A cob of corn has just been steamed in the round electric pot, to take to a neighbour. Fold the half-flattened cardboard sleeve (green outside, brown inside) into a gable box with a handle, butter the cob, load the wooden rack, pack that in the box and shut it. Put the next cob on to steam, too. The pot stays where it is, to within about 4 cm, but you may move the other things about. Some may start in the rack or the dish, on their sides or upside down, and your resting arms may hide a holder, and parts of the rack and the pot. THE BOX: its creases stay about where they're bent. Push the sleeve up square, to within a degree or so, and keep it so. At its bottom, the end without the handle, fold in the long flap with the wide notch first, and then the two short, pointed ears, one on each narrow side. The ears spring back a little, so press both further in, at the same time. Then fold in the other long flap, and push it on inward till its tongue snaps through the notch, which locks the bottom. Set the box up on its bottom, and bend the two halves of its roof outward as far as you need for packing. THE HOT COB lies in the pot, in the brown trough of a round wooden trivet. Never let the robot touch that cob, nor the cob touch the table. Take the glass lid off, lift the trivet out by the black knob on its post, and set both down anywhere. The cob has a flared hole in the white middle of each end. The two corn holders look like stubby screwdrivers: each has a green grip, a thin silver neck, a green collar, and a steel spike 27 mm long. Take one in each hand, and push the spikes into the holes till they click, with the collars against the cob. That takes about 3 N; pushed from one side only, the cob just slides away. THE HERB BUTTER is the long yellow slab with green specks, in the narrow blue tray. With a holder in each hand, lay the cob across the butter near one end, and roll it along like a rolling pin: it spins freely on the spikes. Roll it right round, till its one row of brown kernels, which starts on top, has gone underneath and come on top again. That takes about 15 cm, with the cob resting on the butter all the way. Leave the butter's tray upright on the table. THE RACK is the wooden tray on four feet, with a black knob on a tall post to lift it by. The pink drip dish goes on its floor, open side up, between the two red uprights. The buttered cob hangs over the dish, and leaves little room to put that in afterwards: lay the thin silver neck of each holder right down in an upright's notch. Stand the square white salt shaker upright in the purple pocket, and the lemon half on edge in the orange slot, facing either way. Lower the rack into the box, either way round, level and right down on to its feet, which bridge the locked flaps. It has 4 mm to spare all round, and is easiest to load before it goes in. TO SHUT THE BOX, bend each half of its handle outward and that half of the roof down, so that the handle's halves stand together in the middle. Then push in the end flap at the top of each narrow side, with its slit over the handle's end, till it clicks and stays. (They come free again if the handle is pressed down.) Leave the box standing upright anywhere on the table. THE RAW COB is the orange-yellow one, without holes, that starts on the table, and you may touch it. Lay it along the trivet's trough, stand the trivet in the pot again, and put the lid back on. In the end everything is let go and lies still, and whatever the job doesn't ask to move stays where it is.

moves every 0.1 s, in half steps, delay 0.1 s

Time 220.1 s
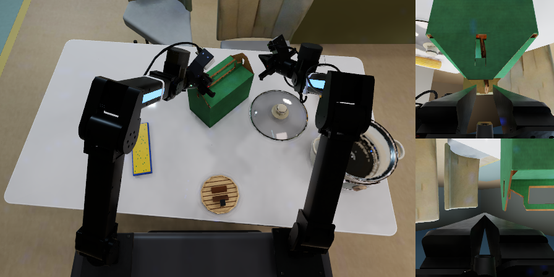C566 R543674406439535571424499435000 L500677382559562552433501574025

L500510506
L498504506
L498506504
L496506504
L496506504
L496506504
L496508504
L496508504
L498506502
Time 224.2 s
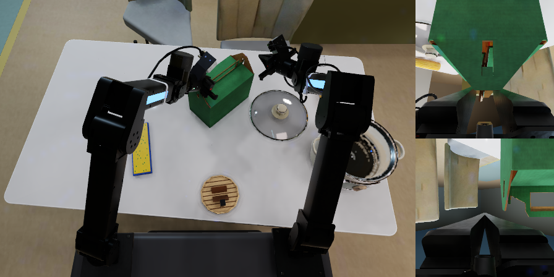C566 R543674406439535571424499435000 L501678381558563553432501573025

R481506483496498496500
R464512466492498494500
R450518460490498492500
R450520462490498490500
R459526474490500490500
R463530486489502487500
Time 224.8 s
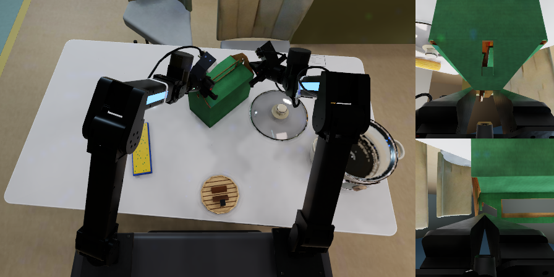C566 R532677398438543566427499432000 L501678381558563553432501573025

R470536495488504489500
R474538497488502489500
R488532501492502494500
R496526500
R502522502
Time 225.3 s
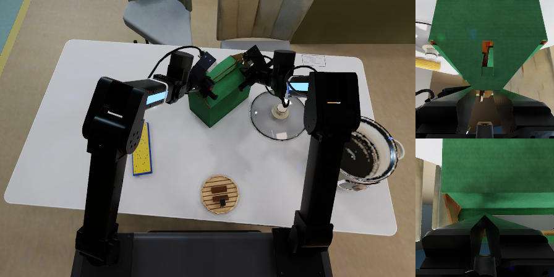C566 R526683397441551563426499432000 L501678381558563553432501573025

R502520502
R502520504
R502518504
R502514504
R502512502
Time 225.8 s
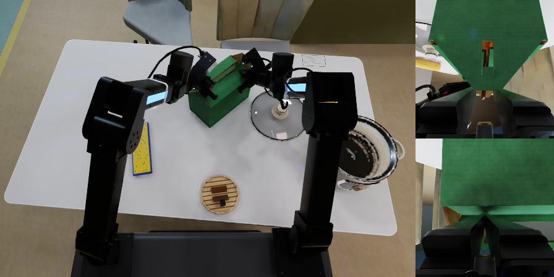C566 R526686397441550563426499432000 L501678381558563553432501574025

R502510500
R502510500
R502510500
R502510500
R502510500
R502510500
R502508500
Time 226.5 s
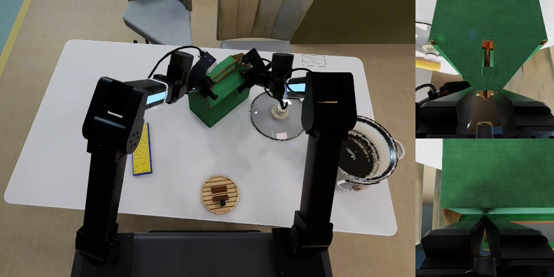C566 R526686397441550564426500432000 L501678381558563553432501574025

R502506500
R502504498
hold
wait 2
R496476496504500504500 L498500502
R492452494510500508500 L496500506
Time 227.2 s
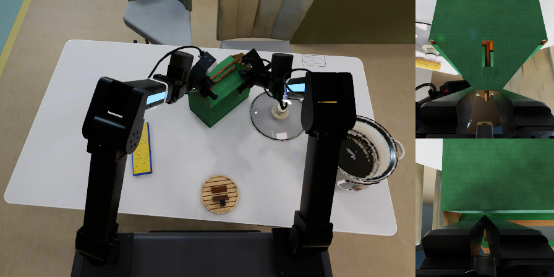C566 R526687397442551564426500433000 L501678381558563553432501574025

R486428495514500511500 L496502506
R482414499517498513500 L496504506
R476420501515498515500 L494508504
R472432503513498515500 L494506504
R465456510510498510500 L494506504
